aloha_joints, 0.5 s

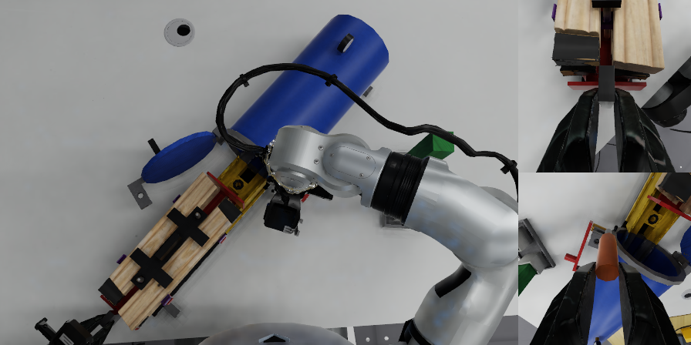R joints -114 -46 99 -5 23 -6 76, 257 -36 197, 5 0 -100, 32 95 2, 16. L joints 69 32 48 -37 -24 9 -68, 74 240 114, 52 -47 -71, -68 -74 0, 10. Camera 123 12 839, 23 -1 -97, -4 -100 0
[1.210, 0.562, 0.839, -0.647, -0.420, 0.164, -1.194, 0.12, -1.991, -0.795, 1.720, -0.083, 0.404, -0.101, 1.325, 0.20]

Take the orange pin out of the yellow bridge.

[1.054, 0.599, 0.672, -0.814, -0.422, 0.378, -1.005, 0.05, -1.951, -0.823, 1.802, 0.069, 0.323, -0.392, 1.286, 0.02]
